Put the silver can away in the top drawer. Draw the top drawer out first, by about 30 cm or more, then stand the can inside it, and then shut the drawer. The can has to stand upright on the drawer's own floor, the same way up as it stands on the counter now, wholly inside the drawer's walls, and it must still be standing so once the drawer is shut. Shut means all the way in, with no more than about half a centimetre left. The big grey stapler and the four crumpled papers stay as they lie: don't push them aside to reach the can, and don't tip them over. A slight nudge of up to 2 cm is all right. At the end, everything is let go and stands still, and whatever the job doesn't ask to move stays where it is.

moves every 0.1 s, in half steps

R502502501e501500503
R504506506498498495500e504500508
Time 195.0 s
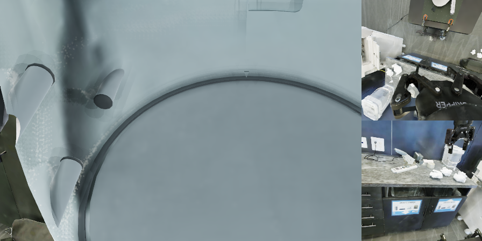C530 R537563393520597487404522518088e503485283

R509514511495496490500e506500519
R516522520493492485500e510500531
R523532531491490478500e514500545
R527538545491486471500e518502559
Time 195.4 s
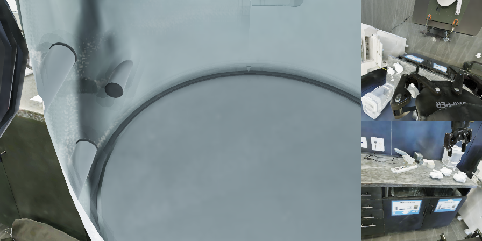C530 R538565393525596485405527514088e504484286

R526544560490484467500e519504572
R523550574490480463500e524506584
R519554587490476461500e524512595
R512560599493470459500e525516604
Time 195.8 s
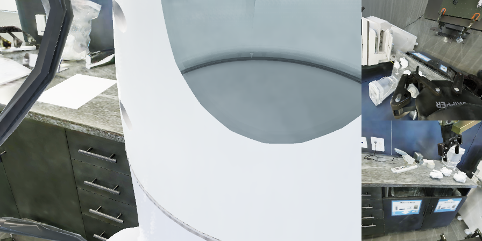C530 R542574402546587483411546499088e507485297

R503566613495466458500e525522610
R491572624497460459500e526530615
R472580634499456461500e524538620
R453588642502452465500e523546624
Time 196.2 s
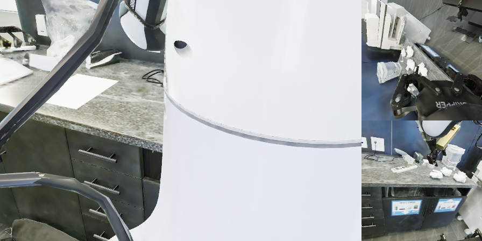C530 R540585417566575493426564479088e509489311

R434596648507448468500e521554624
R413602652509444474500e517562622
R391610649512442479500e513570621
R368616643514440484500e510576618
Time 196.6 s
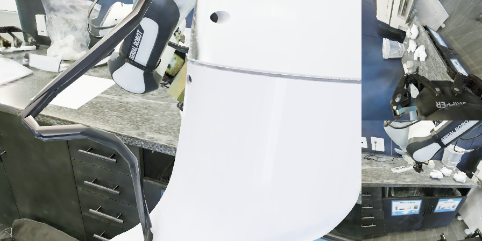C530 R527600437575563517446575462088e511497328

R347620635516438491500e507584615
R328624623516438497500e504590609
R314624609516440501500e501594602
R305622593517440506500e499598595
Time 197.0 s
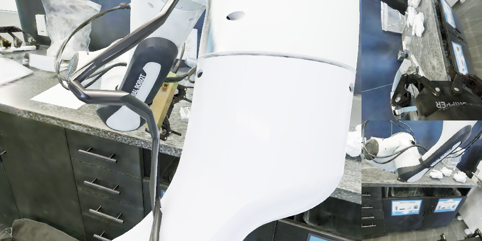C530 R506615451569559542462579452088e511506341

R295618577517442512500e495600587
R293612560518446517500e494600578
R295604543516448520500e493598569
R302596529516452522500e491596563
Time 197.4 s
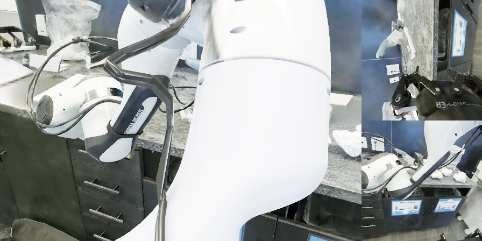C530 R475632459550557565474582449088e510520352

R310586517513456524500e490594554
R322576506510460525500e490588547
R337564501510464525500e491582539
R353554496509468522500e491574533
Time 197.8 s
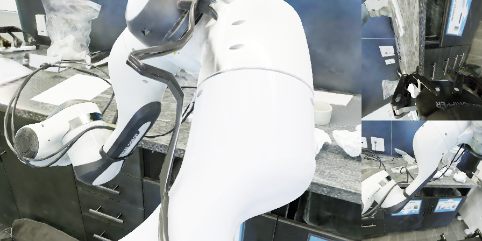C530 R445645458525557578478582448088e508532359

R375544493507474522500e491566526
R397534492506480519500e493554521
R421524496505484517500e495542515
R445514500504488512500e497530509
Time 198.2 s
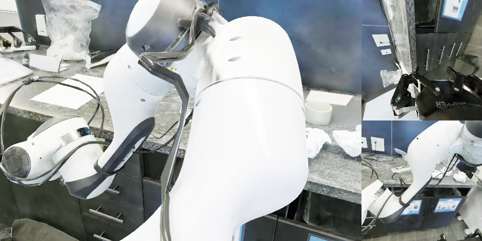C530 R430651455513556582478582447088e506540362

R466506505503494510500e500518506
R482500509502496507500
R488496511502498505500
R490496509
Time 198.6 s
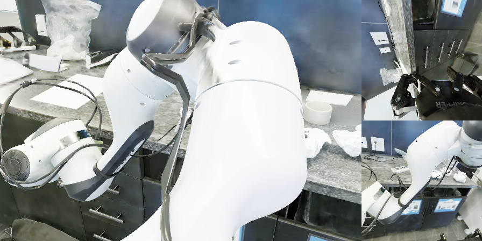C530 R428652455511556582477582447088e506541363

R491496507
R489498507
R492498506
R494500504
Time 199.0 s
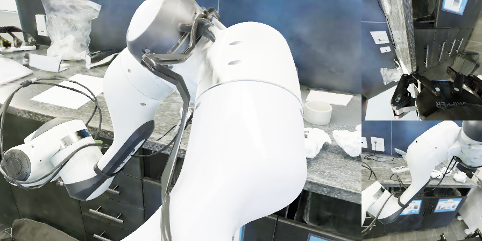C530 R427651456510556583477582448088e506542363

hold
hold
hold
hold
hold
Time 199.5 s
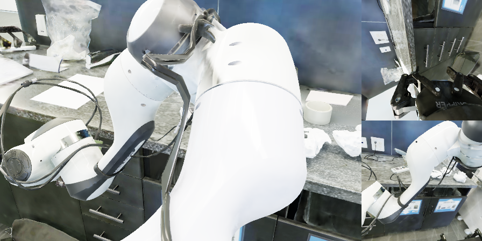C530 R427651456509556583476582448088e506542363

R502514524500500500460
R506530551500500500460
R506530549500500500460
R509544560499500497462
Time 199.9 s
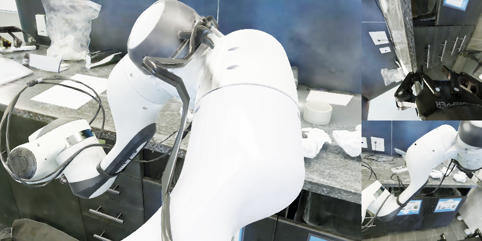C530 R428653461509555583474582448060e506546364

R508552568498498495471
R507556579498498495481
R507560589500496494491
R507562591500498494500
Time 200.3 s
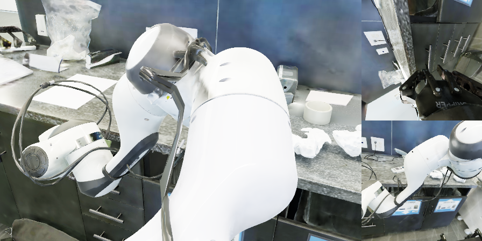C530 R429660471509556583473581448036e504555366

R506562587500498494500
R501546564498498493500
R500540555500496494500
R499534551500496494500
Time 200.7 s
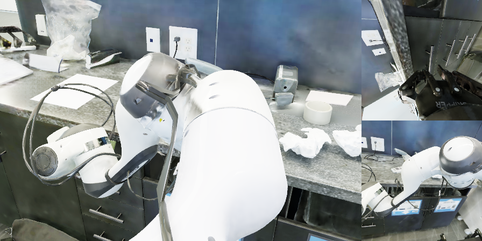C530 R430666480509556582474581448036e501565366

R502530549500496494500
R503528546500498494500
R503524539500498494500
R503518528
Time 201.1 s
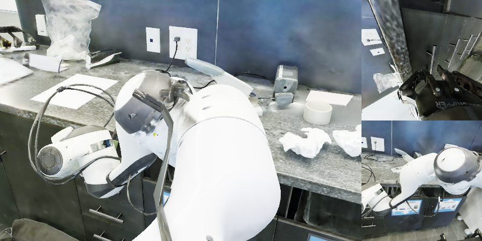C530 R430670485509556583474581448036e498572366

R503516522
R502514520e470520494
R503514522e468518493
R503514522
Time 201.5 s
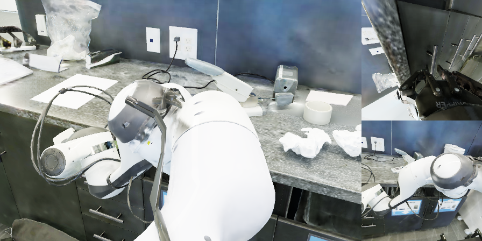C530 R430672488508555583475582448036e496575365

R503512522
R503510516
R503510510
R505510504
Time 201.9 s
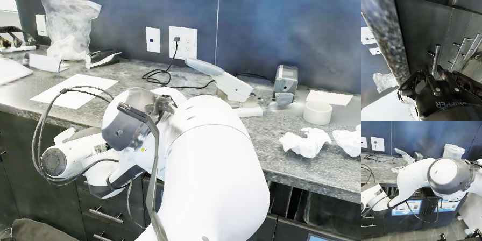C530 R430672490508554584475582449036e493577364

R506508502495500496500
R506506502495500496500
R506504502495500496500
R504504501
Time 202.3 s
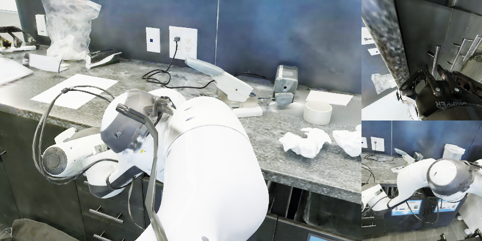C530 R431673490509555583475582448036e493578364

hold
hold
hold
hold
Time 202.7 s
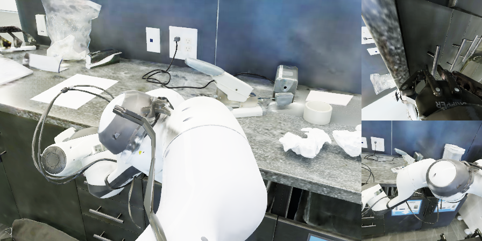C530 R430673490509556582476582447036e492578364

hold
hold
R500500500500500500465
R500500500500500500465
R500500500500500500469
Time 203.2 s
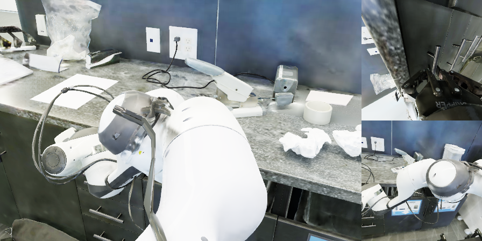C530 R430673490509556582476582447018e492578364

R500500500500500500479
R501496503500500500488
R501496503500500500488
R501496503500500500488
R501496503
R501496503
R501496503
R501496503
R496496488
R490496475
R477496450
R465496422
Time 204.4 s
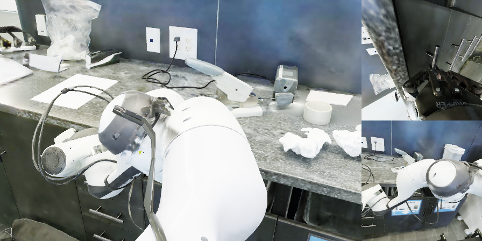C530 R430674489510556582476581447014e492577364

R464496415
R455496398
R448496387e501418504
R443496377e497416501
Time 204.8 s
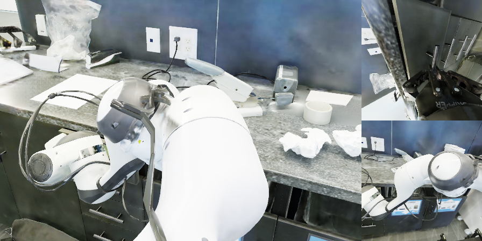C530 R426674481512556582476581447014e492571365

R440496369503494503490
R437496364503494503490
R437496364503494503490
R438496362503494503490
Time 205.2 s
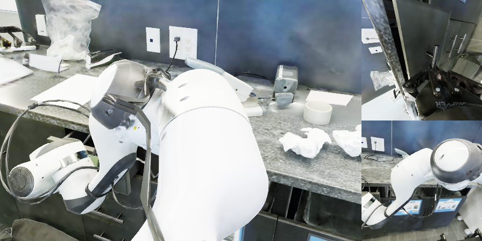C530 R421673468512556582476582447014e491564365

R437496364503494503490
R438496366502494505490
R439496365501494504490
R439496365501494504490
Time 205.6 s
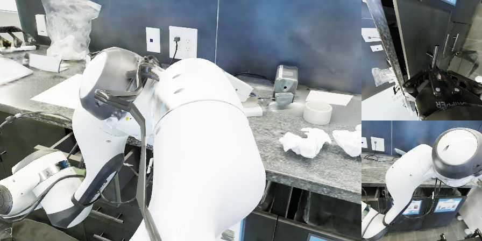C530 R414673455512555582477582448014e488559364

R438496366501494504490
R439496365498496506490
R439496365498496506490
R438496366498496506490
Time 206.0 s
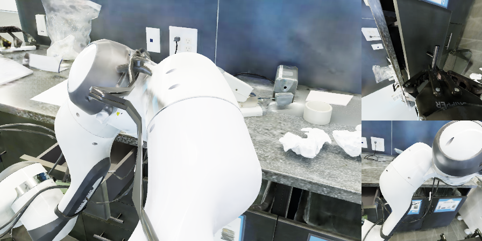C530 R408673441512555583477583448014e485556362

R438496366498496506490
R443496372498496506490
R448496382500496506490
R453496397500496506490
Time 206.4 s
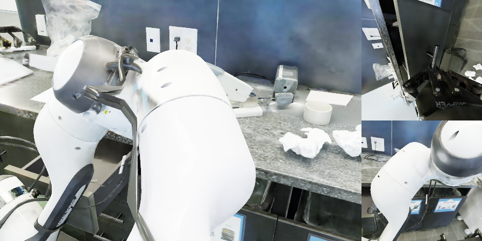C530 R402673428513555583477583448014e480555361

R464496422500496506490
R469496432500496506490
R472496440500496506490
R473496442500496506490
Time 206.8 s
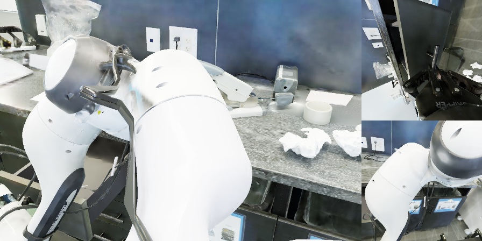C530 R400673423512555583478583448014e478554360

R473496442500496506490
R473496442500496506490
R473496442498496506490
R473496444498496506490
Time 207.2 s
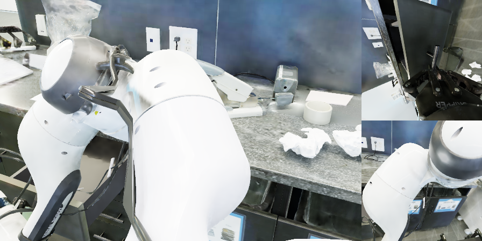C530 R399673420512555583478583448014e477554359

R475496445498496506490
R477496450500496506490
R478496454500496506490
R480496459500496506490
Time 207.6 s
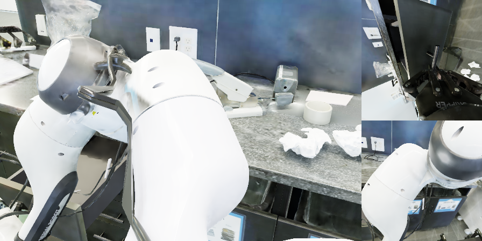C530 R398673418512555583478583448014e476554359

R481496462500496506490
R483496462499496508490
R483496464499496508490
R483496464499496508490
R483496464499496508490
R483496464499496508490
R483496464499496508490
R483496464499496508490
R483496464499496508490
R483496464499496508490
R483496464499496508490
R500500500500500500490
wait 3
R500500500500500500528
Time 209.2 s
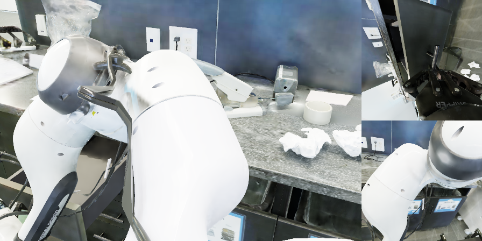C530 R398673418512555583478583448014e476554359

R500500500500500500528
R500500500500500500527
R496498499500500500517
R494496498500498500507
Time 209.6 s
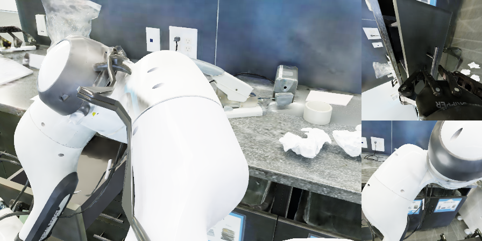C530 R398674418513555582478583448042e476554359

R494494498
R495494496
R496494499
R498494499
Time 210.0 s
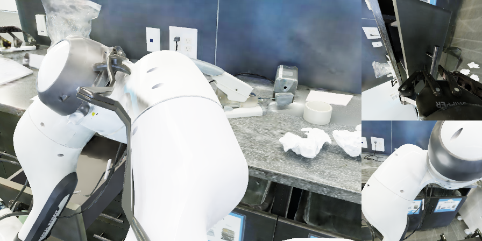C530 R398674418512555582478583448041e476554359

R500494500
R500494500
R500494500
R500478494
R499462485
R502438482
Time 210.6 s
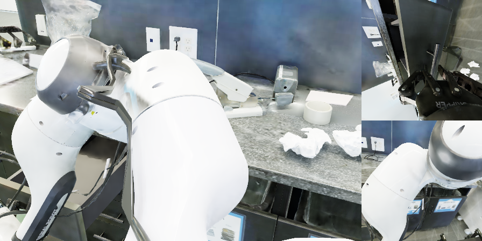C530 R396672417512555582478582448041e476553359

R510420476
R527396482
R542382489501502498500
R564372505501504498500
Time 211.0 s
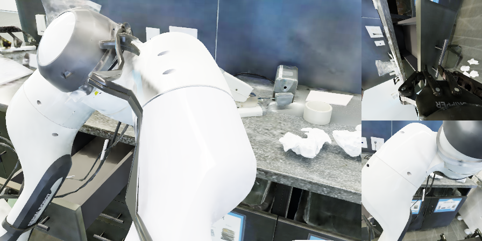C530 R395659416511556582477582447041e480544358

R581368517
R599374532501506498500
R611382541498506499500
R621394548497506501500
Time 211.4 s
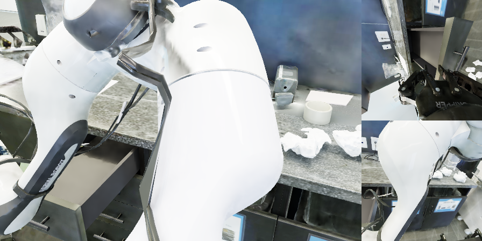C530 R406641423514556581475581448041e490530356

R630402553495506502500
R633406555495506502500
R633408555495506502500
R632408554497506501500
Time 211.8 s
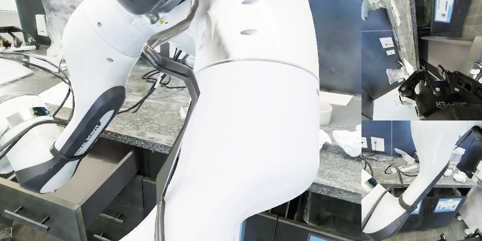C530 R421630433516559579471580447041e503520352

R627408555497506501500
R625408554497506501500
R625408554497506501500
R625408554496508501500
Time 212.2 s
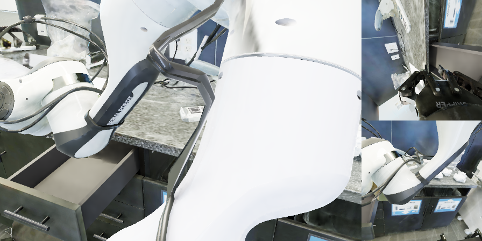C530 R441615445517561577467578446041e514510344

R625408556496508501500
R622408557495508502500
R620406563497508503500
R608418556497506503500
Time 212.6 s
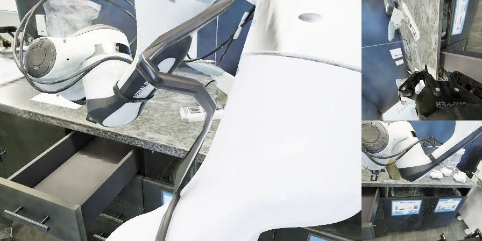C530 R459603455519563575464576445041e521504337

R595430550497506501500
R585442542497506501500
R560460527
R563464526499506502500
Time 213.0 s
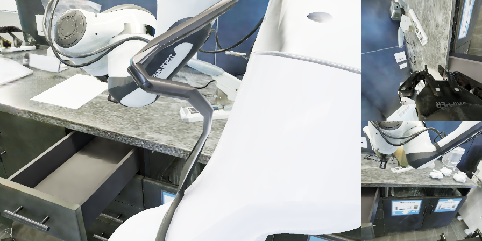C530 R471595462521564574462575446041e524502333

R572466525497506503500
R585464529497506503500
R570468524
R575472522497506501500
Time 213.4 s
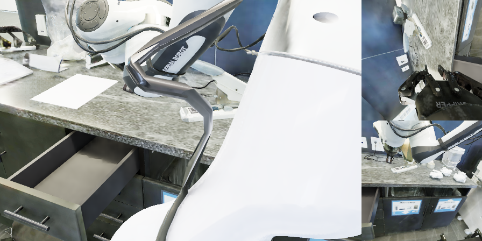C530 R481591466521566572460573445041e527501331

R578476519497506503500
R590476521497508503500
R574480517497506501500
R581482517497506501500
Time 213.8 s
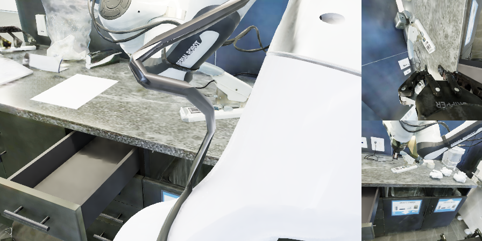C530 R491588469523567571457572446041e530501330

R583486516497506503500
R595488518497508503500
R581490515497506503500
R585492517497506503500
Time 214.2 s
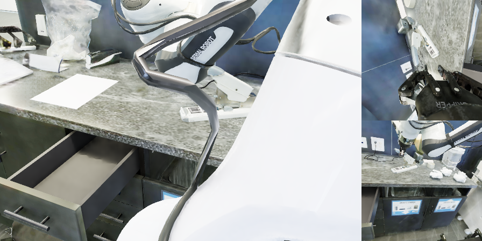C530 R501586471524568570455571446041e533501328

R587494517496506505500
R597494521494508504500
R582498520496506505500
R584500521496506505500e543522504
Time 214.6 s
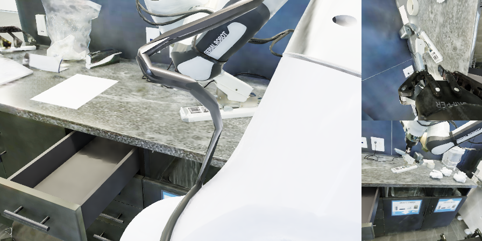C530 R515584473526569568453570447041e536502327

R585502523495506507500
R593502524494506506500
R578502521495504507500
R579500521495504507500
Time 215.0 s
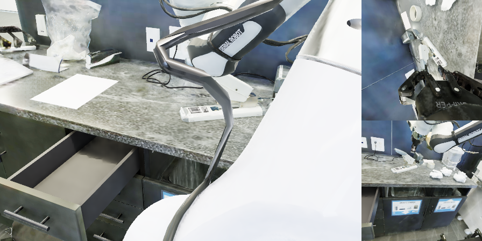C530 R527583476528570566451569447041e541504327

R581500522495506509500
R591498525495506509500
R577500522495506507500
R581506522495506507500
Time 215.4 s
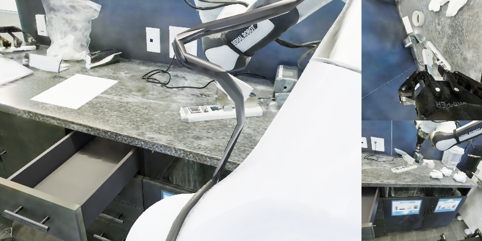C530 R538581478528572564448567447041e545506327

R586512521494506506500
R598514523494508506500
R583514518494506504500
R587524517494508504500
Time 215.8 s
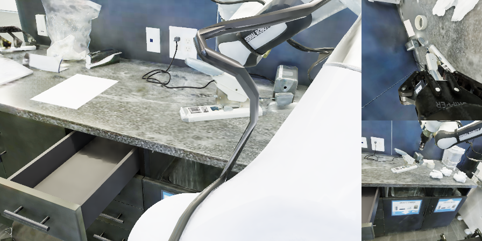C530 R549581481527573563446566448041e549510328

R589532518492508506500
R599536519492508506500
R605546521492508506500
R607556522492508504500
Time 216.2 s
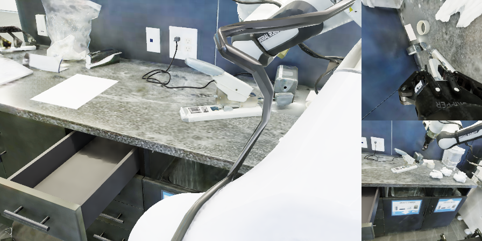C530 R561583483528574561443564448041e553514330

R605564521492508506500
R577554516492508504500
R570558518492506504500
R570564518492506504500
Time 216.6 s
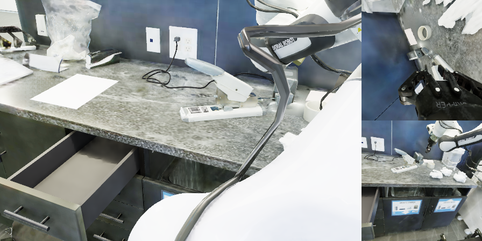C530 R572589486528575560441563449041e558521332

R580572519493508502500
R569566515493508502500
R573572517493506502500
R574574519495506502500
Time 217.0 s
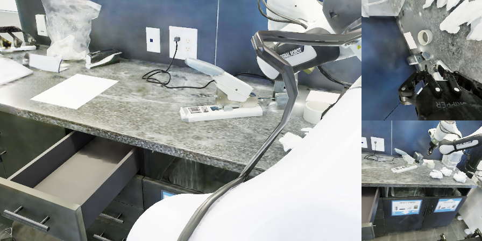C530 R581596487528576558440561449041e560527335

R582578520495506502500
R570568518495506502500
R570574518495506502500
R569580520495506502500
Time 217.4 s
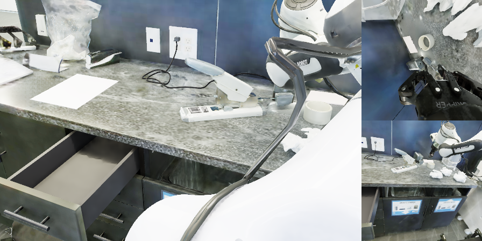C530 R589602489529577557439561449041e562534338

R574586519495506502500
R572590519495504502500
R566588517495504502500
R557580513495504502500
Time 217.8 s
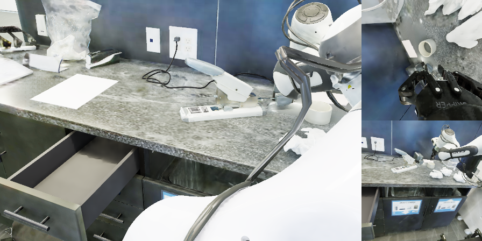C530 R599612491529578556438560449041e563543341

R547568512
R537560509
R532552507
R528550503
